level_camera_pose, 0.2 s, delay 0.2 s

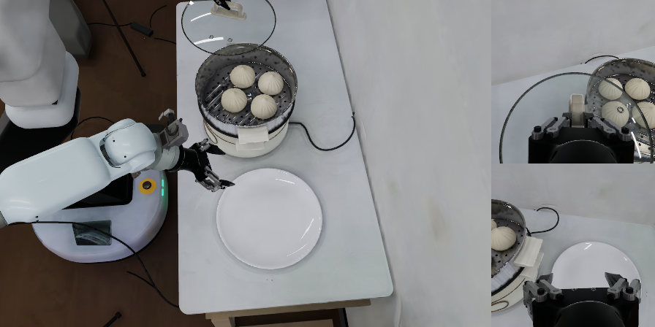R -46 925 447, 63 75 19, 29 0 -96, 89. L -53 871 951, 64 74 -19, -28 -1 -96, 21. Camera 1190, 0 89 45, 100 0 0
R489731362563575519529500404089 L487718488564574481472499404021

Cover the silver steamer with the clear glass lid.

R489731362563575519529500404090 L493718463564574481472500404000
